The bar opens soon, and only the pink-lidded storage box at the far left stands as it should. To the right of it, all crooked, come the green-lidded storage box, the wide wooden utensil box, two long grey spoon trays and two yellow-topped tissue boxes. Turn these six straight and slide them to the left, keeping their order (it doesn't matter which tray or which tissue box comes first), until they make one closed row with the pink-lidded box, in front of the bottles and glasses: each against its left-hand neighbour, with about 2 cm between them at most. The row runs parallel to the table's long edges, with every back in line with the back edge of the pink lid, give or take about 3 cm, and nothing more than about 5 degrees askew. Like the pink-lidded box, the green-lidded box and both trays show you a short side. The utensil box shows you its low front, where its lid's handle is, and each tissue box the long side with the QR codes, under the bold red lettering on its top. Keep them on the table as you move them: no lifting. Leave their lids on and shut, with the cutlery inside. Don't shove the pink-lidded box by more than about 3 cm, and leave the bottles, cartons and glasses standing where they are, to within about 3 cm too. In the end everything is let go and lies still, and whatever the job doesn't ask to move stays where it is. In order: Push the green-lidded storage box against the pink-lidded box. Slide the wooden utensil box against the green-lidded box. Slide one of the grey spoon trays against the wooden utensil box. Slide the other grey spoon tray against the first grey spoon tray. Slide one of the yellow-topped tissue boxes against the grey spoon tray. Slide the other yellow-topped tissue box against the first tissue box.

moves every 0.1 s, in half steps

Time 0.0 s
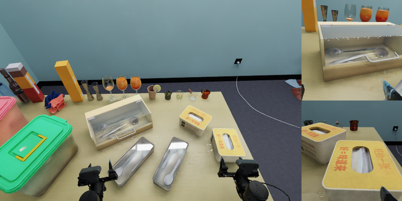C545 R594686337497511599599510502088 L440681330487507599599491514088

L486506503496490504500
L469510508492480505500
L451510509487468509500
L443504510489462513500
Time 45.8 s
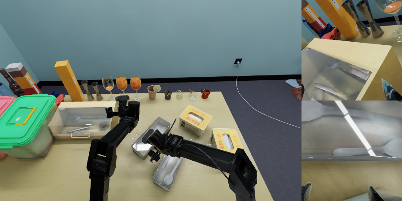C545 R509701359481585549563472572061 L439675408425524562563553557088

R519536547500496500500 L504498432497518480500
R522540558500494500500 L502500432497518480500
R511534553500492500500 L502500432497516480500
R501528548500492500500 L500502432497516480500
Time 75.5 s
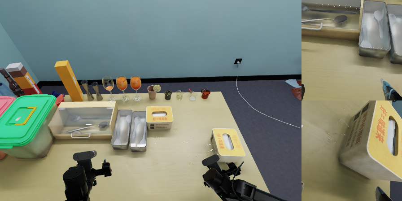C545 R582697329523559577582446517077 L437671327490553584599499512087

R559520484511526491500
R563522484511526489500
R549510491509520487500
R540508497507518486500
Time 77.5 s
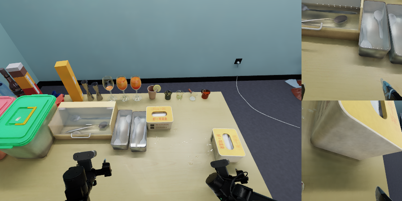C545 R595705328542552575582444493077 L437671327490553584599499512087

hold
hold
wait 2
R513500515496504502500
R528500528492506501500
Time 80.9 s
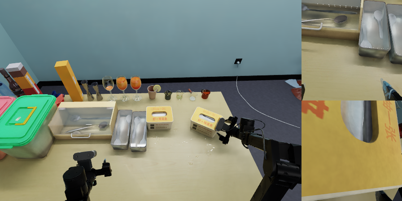C545 R605706395468561573546443568077 L437671327490553584599499512087

R469490512504482506500
R471490508504484506500
R476488504504486506500
R478488501504490506500
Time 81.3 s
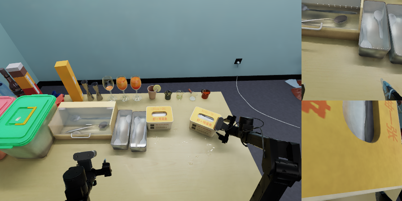C545 R604706396466561572544443569077 L437671327490553584599499512087

R478488501503490508500
R480488501503490508500
R480488501504490506500
R484490501502492504500
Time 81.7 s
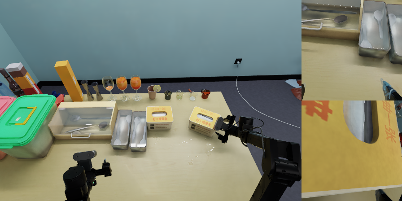C545 R603706396463560571543443570077 L437671327490553584599499512087

R490494499
R496496500
hold
hold
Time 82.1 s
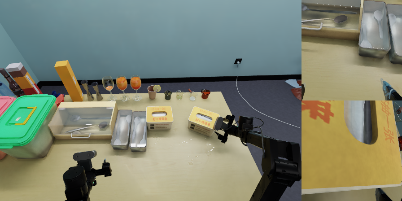C545 R602705396461559570542444571077 L437671327490553584599499512087

hold
R485498517502490500500
R470498532502480500500
R451498543502470500495
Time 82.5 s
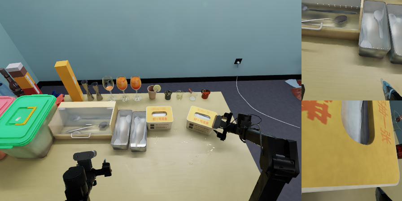C545 R599704401456558568536442573077 L437671327490553584599499512087

R443502540500468500495
R439504538500466500494
R440504534500468500500
R436504528500468500500
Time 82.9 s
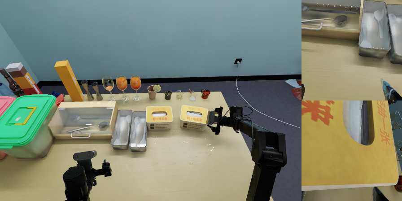C545 R588704409442557558521441578071 L437671327490553584599499512087

R434504524500470500500
R439506516498474500500
R447506511498478500500
R460504505498484500500
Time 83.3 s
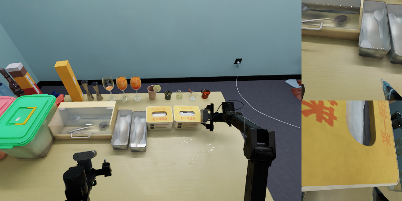C545 R577704413434557549508440580071 L437671327490553584599499512087

R468504504498488500500
R500502498
R525498492496500502500
R532488470492512505500
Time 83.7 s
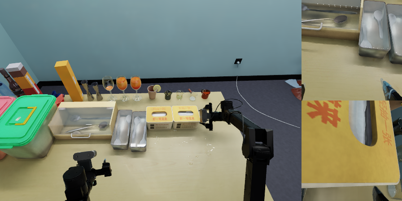C545 R577704412432557546506442581071 L437671327490553584599499512087

R535480456490524507500
R531468450490532507500
R531464452490534507500
R531470450489536509509
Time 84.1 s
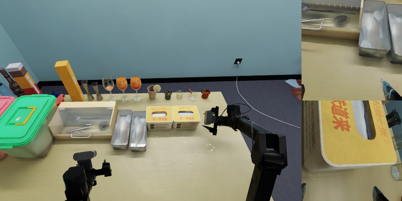C545 R581698401435556552522448583072 L437671327490553584599499512087

R531472448489538509509
R526482472492528503505
R524484475494524504507
R522490469492526503507
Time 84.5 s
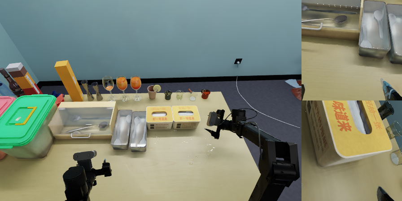C545 R583694394441556558536454581082 L437671327490553584599499512087

R522486467492526505500
R519488485496520502500
R519494487496518502500
R519498485496516500500
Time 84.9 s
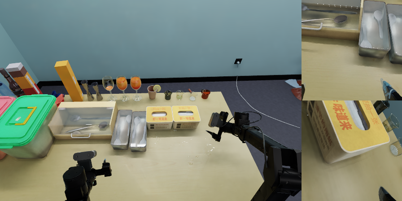C545 R584692390444555561544457579085 L437671327490553584599499512087

R519496485498516500500
R517496489498516500500
R517496489496516500500
R517496491496514500500
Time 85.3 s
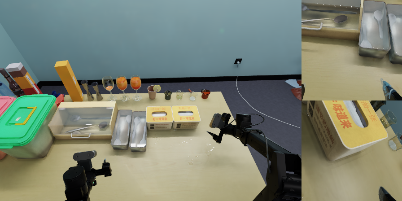C545 R585690386446555564549459577085 L437671327490553584599499512087

R517496489498514500500
R517500491496512500500
R514502497498510498500
R514504501498508498500
